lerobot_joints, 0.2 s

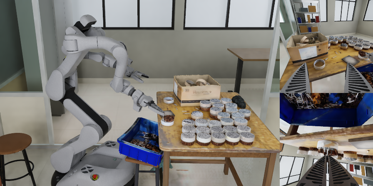R joints 43 25 -164 -106 -28 -78 66, 568 -45 63, 90 -16 -41, 13 99 -11, 3. L joints 128 -4 -9 -164 -5 17 -5, 336 269 183, 93 2 -38, 2 -100 -1, 119. Camera 1021 -1732 843, -32 88 -34, 94 34 0
{"right_j1.pos": 43.0, "right_j2.pos": 25.3, "right_j3.pos": -163.7, "right_j4.pos": -106.0, "right_j5.pos": -27.8, "right_j6.pos": -78.4, "right_j7.pos": 66.3, "right_grip.pos": 3, "left_j1.pos": 128.3, "left_j2.pos": -3.8, "left_j3.pos": -9.1, "left_j4.pos": -163.5, "left_j5.pos": -5.2, "left_j6.pos": 17.5, "left_j7.pos": -5.3, "left_grip.pos": 99}

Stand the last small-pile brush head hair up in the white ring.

{"right_j1.pos": 41.4, "right_j2.pos": 25.4, "right_j3.pos": -164.6, "right_j4.pos": -104.4, "right_j5.pos": -28.5, "right_j6.pos": -78.3, "right_j7.pos": 66.7, "right_grip.pos": 1, "left_j1.pos": 128.3, "left_j2.pos": -3.8, "left_j3.pos": -9.1, "left_j4.pos": -163.5, "left_j5.pos": -5.2, "left_j6.pos": 17.5, "left_j7.pos": -5.3, "left_grip.pos": 99}
